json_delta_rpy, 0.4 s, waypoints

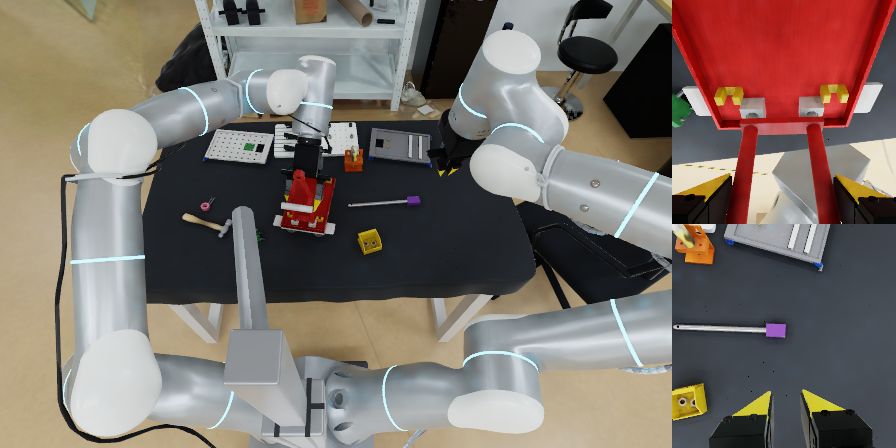R 517 -329 252, 17 3 -99, 18 -98 0, 17. L 477 43 143, -69 11 -71, -18 -98 2, 64. Camera -115 -42 965, 55 -1 -84, 1 -100 2

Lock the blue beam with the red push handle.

{"right": {"position": {"x": -0.2, "y": 0.0, "z": 0.1}, "rotation": {"roll": 0.0, "pitch": 0.0, "yaw": -0.1}, "grip": 0.19}, "left": {"position": {"x": -0.1, "y": 0.3, "z": -9.3}, "rotation": {"roll": 0.1, "pitch": 0.2, "yaw": -0.1}, "grip": 0.26}}
